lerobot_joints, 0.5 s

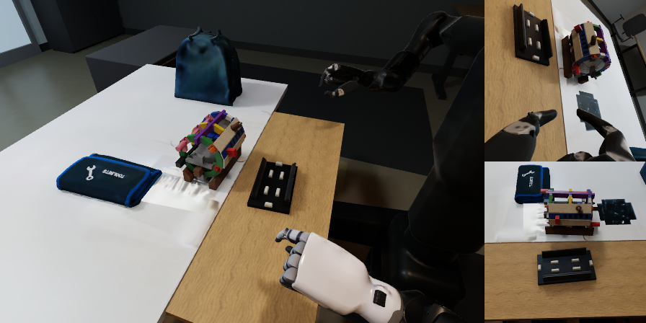R joints -30 -78 75 -30 8 3 -63, 373 -251 183, 58 67 -46, 69 -10 71, 22, tips 9 93 176, 9 136 188, -6 89 119, -24 94 123, -44 99 121. L joints 12 65 -23 -34 24 24 40, 351 320 157, 75 -36 -55, 61 8 79, 22, tips -13 103 175, -12 149 179, 3 103 116, 23 104 115, 41 111 118. Camera 312 608 570, 28 -72 -63, -93 -36 0
{"right_j1.pos": -30.3, "right_j2.pos": -78.5, "right_j3.pos": 74.9, "right_j4.pos": -30.2, "right_j5.pos": 7.5, "right_j6.pos": 3.2, "right_j7.pos": -62.6, "right_grip.pos": 27, "right_thumb_x.pos": 9.0, "right_thumb_y.pos": 93.0, "right_thumb_z.pos": 175.7, "right_index_x.pos": 9.3, "right_index_y.pos": 136.0, "right_index_z.pos": 188.2, "right_middle_x.pos": -5.8, "right_middle_y.pos": 89.1, "right_middle_z.pos": 118.7, "right_ring_x.pos": -24.1, "right_ring_y.pos": 94.1, "right_ring_z.pos": 123.4, "right_little_x.pos": -43.8, "right_little_y.pos": 98.6, "right_little_z.pos": 121.4, "left_j1.pos": 12.1, "left_j2.pos": 64.9, "left_j3.pos": -22.9, "left_j4.pos": -33.5, "left_j5.pos": 24.5, "left_j6.pos": 23.8, "left_j7.pos": 40.1, "left_grip.pos": 25, "left_thumb_x.pos": -13.3, "left_thumb_y.pos": 103.4, "left_thumb_z.pos": 175.2, "left_index_x.pos": -12.2, "left_index_y.pos": 149.3, "left_index_z.pos": 178.7, "left_middle_x.pos": 3.4, "left_middle_y.pos": 103.4, "left_middle_z.pos": 116.2, "left_ring_x.pos": 22.6, "left_ring_y.pos": 103.8, "left_ring_z.pos": 115.3, "left_little_x.pos": 40.6, "left_little_y.pos": 111.5, "left_little_z.pos": 117.8}

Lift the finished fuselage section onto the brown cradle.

{"right_j1.pos": -22.3, "right_j2.pos": -79.2, "right_j3.pos": 67.6, "right_j4.pos": -31.7, "right_j5.pos": 9.0, "right_j6.pos": 2.1, "right_j7.pos": -61.7, "right_grip.pos": 32, "right_thumb_x.pos": 9.0, "right_thumb_y.pos": 93.3, "right_thumb_z.pos": 175.6, "right_index_x.pos": 9.3, "right_index_y.pos": 135.4, "right_index_z.pos": 188.0, "right_middle_x.pos": -5.8, "right_middle_y.pos": 89.2, "right_middle_z.pos": 118.7, "right_ring_x.pos": -24.1, "right_ring_y.pos": 94.1, "right_ring_z.pos": 123.3, "right_little_x.pos": -43.8, "right_little_y.pos": 98.6, "right_little_z.pos": 121.4, "left_j1.pos": 25.4, "left_j2.pos": 58.7, "left_j3.pos": -11.1, "left_j4.pos": -34.8, "left_j5.pos": 19.1, "left_j6.pos": 19.0, "left_j7.pos": 40.8, "left_grip.pos": 30, "left_thumb_x.pos": -13.3, "left_thumb_y.pos": 104.0, "left_thumb_z.pos": 175.0, "left_index_x.pos": -12.2, "left_index_y.pos": 149.2, "left_index_z.pos": 178.7, "left_middle_x.pos": 3.4, "left_middle_y.pos": 103.4, "left_middle_z.pos": 116.2, "left_ring_x.pos": 22.6, "left_ring_y.pos": 103.8, "left_ring_z.pos": 115.3, "left_little_x.pos": 40.6, "left_little_y.pos": 111.5, "left_little_z.pos": 117.8}
